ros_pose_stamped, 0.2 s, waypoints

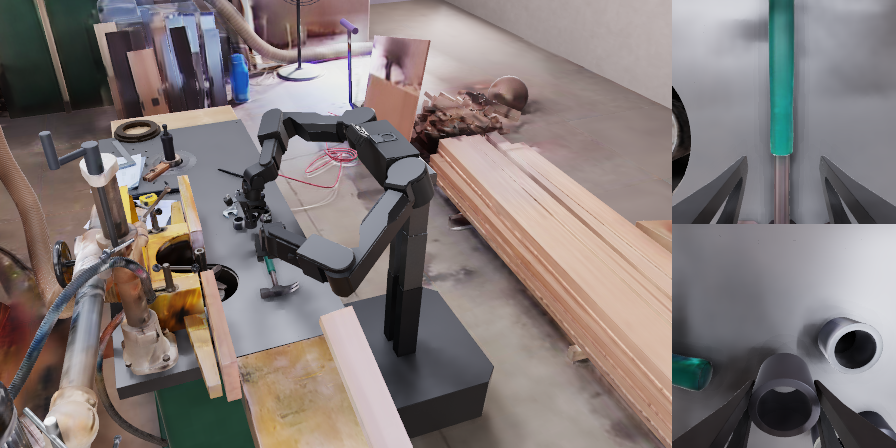R 531 -211 59, 16 3 -99, 17 -99 0, 44. L 519 52 69, -3 -42 -91, -100 8 -1, 57. Base. Camera 829 1560 1249, -27 -78 -56, -94 33 0
right_pose: {position: {x: 0.5307, y: -0.2108, z: 0.0585}, orientation: {x: -0.993, y: -0.084, z: -0.081, w: 0.006}}
right_gripper: {position: 0.0443}
left_pose: {position: {x: 0.5185, y: 0.0520, z: 0.0693}, orientation: {x: 0.663, y: -0.717, z: 0.149, w: 0.157}}
left_gripper: {position: 0.0566}
base: {forward: 0.0000, left: 0.0000, turn_left: 0.000}

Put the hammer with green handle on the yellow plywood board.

right_pose: {position: {x: 0.5352, y: -0.1995, z: 0.0665}, orientation: {x: -0.992, y: -0.093, z: -0.084, w: 0.009}}
right_gripper: {position: 0.0000}
left_pose: {position: {x: 0.5186, y: 0.0520, z: 0.0694}, orientation: {x: 0.662, y: -0.717, z: 0.149, w: 0.157}}
left_gripper: {position: 0.0560}
